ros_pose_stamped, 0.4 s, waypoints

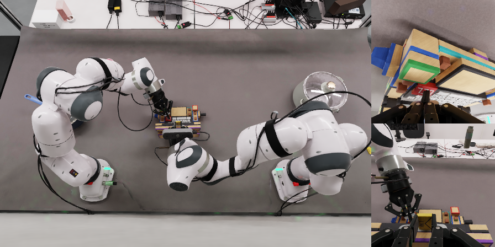R 195 73 240, 86 4 -51, 5 -100 1, 24. L 301 139 68, -60 -39 -70, 54 -84 1, 1. Camera -154 26 1214, 34 1 -94, 1 -100 -1
right_pose: {position: {x: 0.1953, y: 0.0735, z: 0.2402}, orientation: {x: -0.868, y: -0.023, z: -0.496, w: 0.009}}
right_gripper: {position: 0.0239}
left_pose: {position: {x: 0.3015, y: 0.1395, z: 0.0684}, orientation: {x: 0.885, y: 0.256, z: -0.372, w: 0.113}}
left_gripper: {position: 0.0005}

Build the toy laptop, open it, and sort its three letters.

right_pose: {position: {x: 0.1952, y: 0.0751, z: 0.2367}, orientation: {x: -0.867, y: -0.020, z: -0.498, w: 0.005}}
right_gripper: {position: 0.0001}
left_pose: {position: {x: 0.2973, y: 0.1418, z: 0.0555}, orientation: {x: 0.884, y: 0.257, z: -0.377, w: 0.104}}
left_gripper: {position: 0.0000}
